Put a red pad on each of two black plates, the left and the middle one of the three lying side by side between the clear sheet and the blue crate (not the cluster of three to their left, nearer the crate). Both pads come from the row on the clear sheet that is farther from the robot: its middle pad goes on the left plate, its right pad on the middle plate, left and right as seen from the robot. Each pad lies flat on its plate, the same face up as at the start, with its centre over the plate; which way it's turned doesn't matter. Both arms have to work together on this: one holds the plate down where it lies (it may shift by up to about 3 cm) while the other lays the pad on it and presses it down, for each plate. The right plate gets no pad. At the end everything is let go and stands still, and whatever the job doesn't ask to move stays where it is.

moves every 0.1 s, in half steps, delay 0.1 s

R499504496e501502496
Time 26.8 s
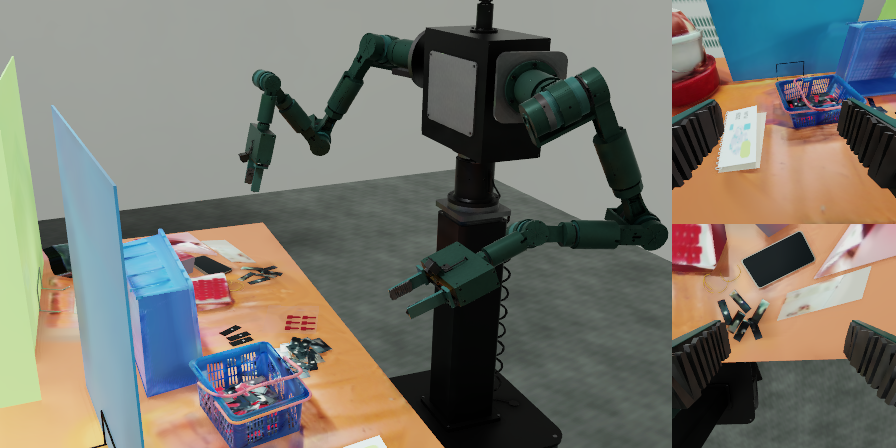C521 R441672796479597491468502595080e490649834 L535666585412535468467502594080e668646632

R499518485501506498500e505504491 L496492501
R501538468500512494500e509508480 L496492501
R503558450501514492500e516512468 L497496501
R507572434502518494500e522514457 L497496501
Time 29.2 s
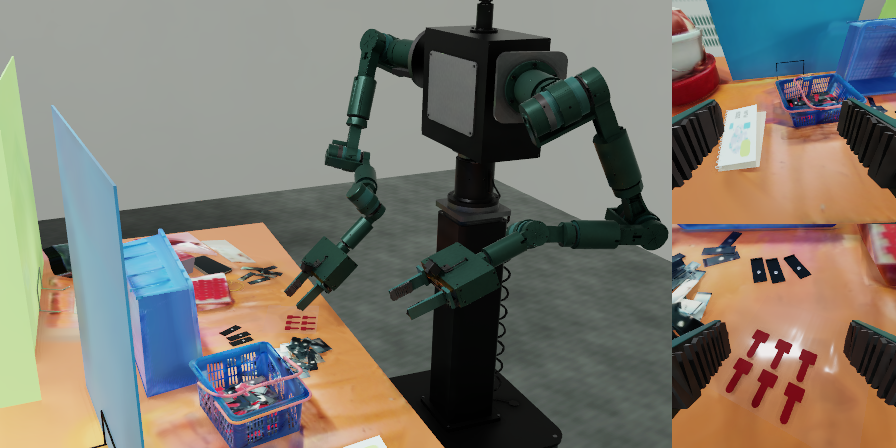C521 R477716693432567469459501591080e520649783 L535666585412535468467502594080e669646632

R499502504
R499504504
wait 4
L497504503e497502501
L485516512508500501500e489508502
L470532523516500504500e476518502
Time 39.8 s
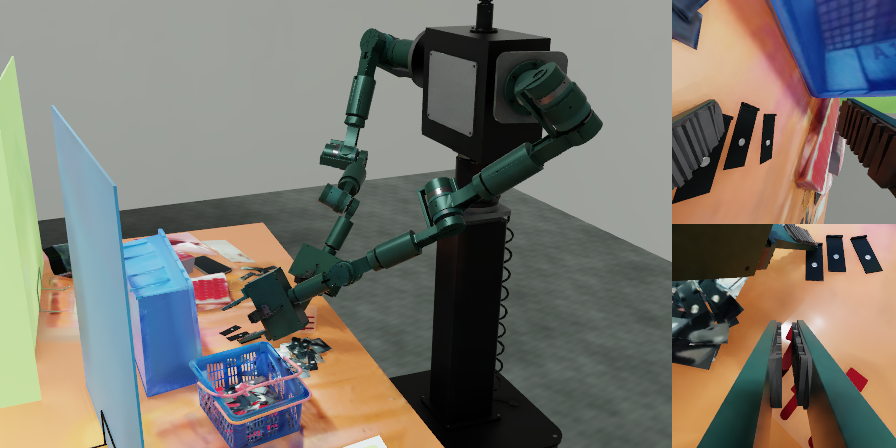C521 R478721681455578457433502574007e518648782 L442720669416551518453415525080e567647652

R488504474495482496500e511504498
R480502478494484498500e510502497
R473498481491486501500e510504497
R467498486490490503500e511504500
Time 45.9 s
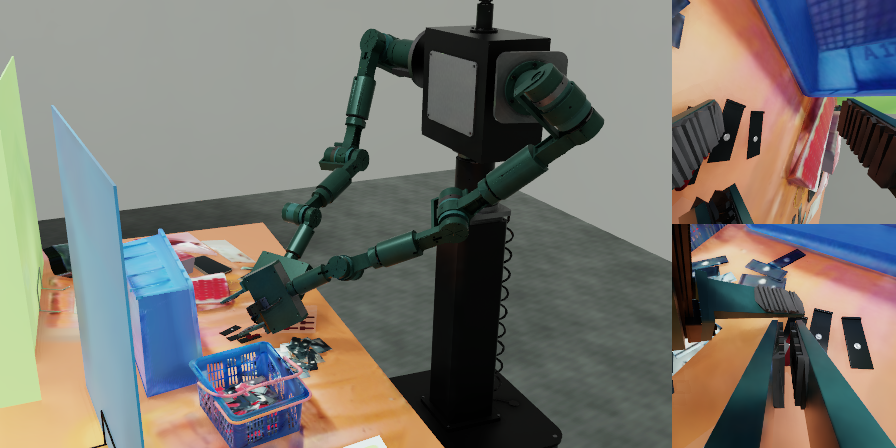C521 R456720674457566439418500558011e518647780 L441716670417552518453415524080e569649648

R510484514 L507484498
R510484512 L507486498
R510484512e497512526 L510486497
R507490509e491508520 L505490498
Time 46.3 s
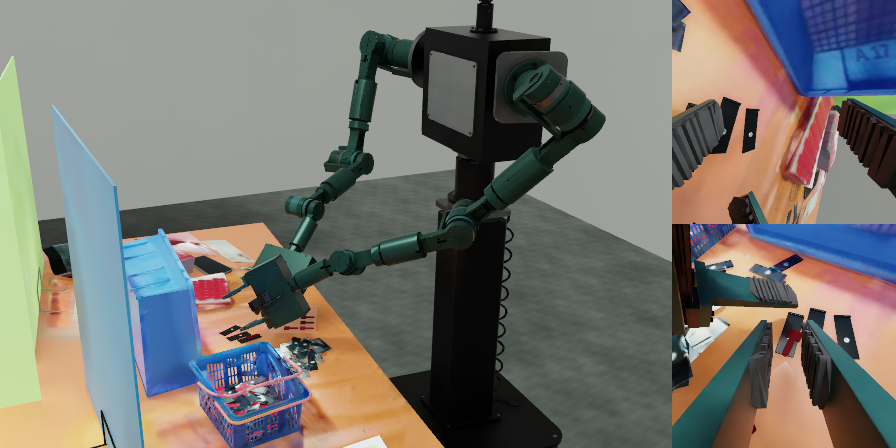C521 R458717677457566439418500558019e521651784 L443712669417552518452415524080e572651645

R501498504
hold
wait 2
R502502501e497500501
R513506500501500496500e498500499
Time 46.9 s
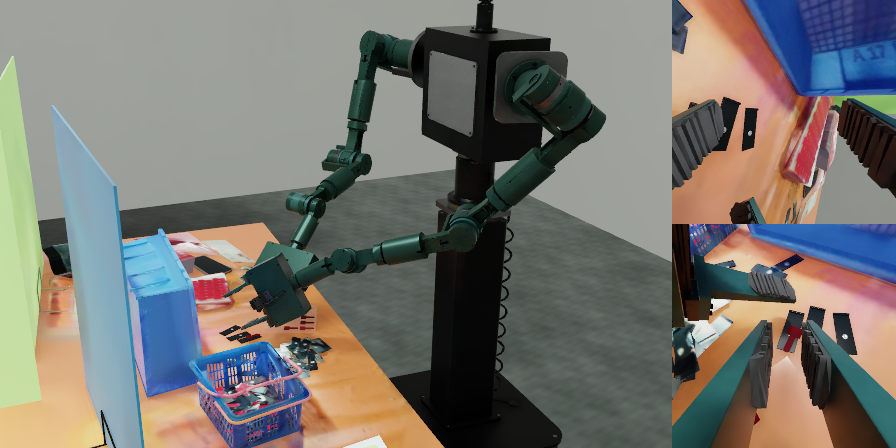C521 R458716678457567439418500558019e520652787 L443712669417552518453415524080e573652644

R523512502503502492500e501498498
R535518504505504491500e503498497
R542520507508506490500e503498497
R547522511510508489500e504498495
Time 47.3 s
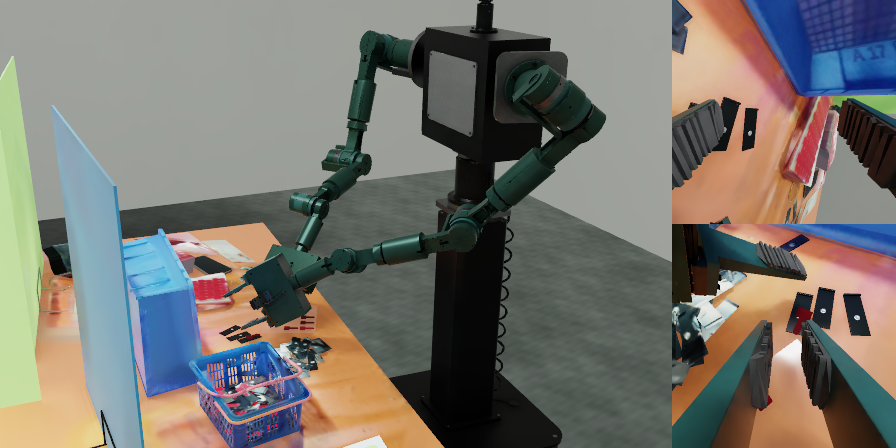C521 R464720679459571442420503560019e520652787 L443712669416552518453415524080e573652644

R547524517510512491500e506498496
R547522522511514493500e507500498
R544518525511516493500e506498496
R536514528510520497500e506498496
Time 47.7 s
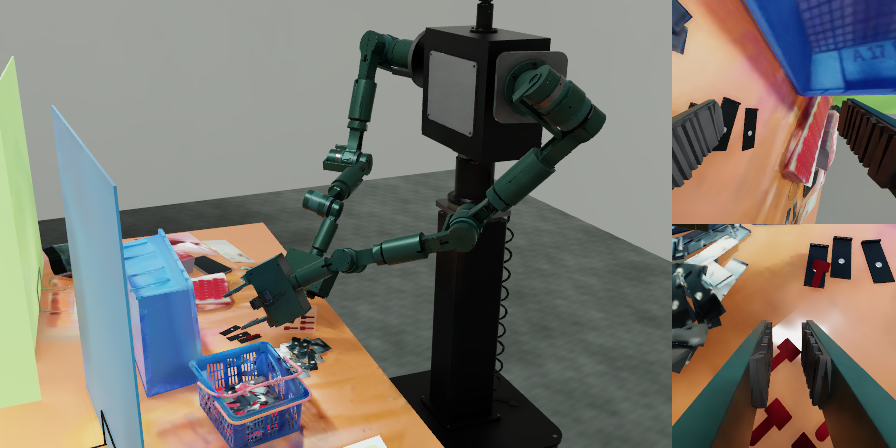C521 R474724683460578452427504568019e521651786 L443712669417552518453415524080e573652644

R531508533508522501500e508498496
R524500534507524505500e508498496
R517496534504526506500e506498496
R512490532501526509500e506498496
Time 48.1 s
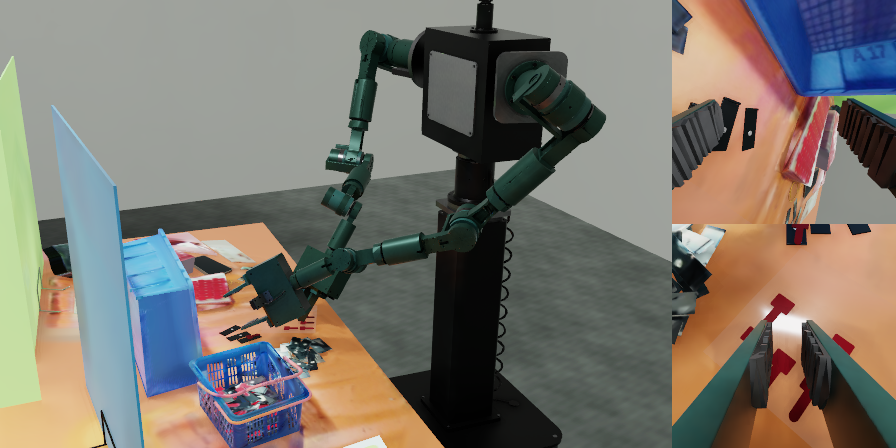C521 R480726690452580465440499580019e523651785 L443712669417552518453415524080e573652644

R506482530498526512500e505498498
R502476529495524513500e505500498
R500472523493522512500e503500497
R499474519493520512500e503498497
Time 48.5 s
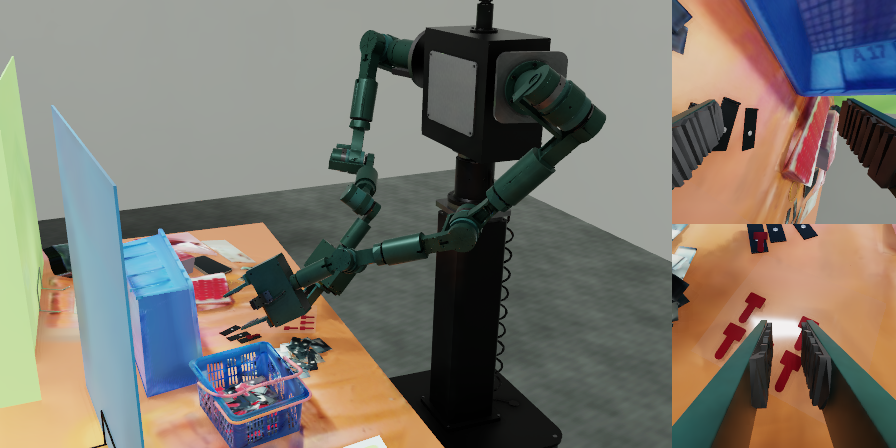C521 R481722697439575474457497590019e524651785 L443712669416552518453415524080e573652644

R498476516491518512500e503498497
R498476512492514510500e503500499
R498482510495510509500e503500499
R499490504496506505500e500500500
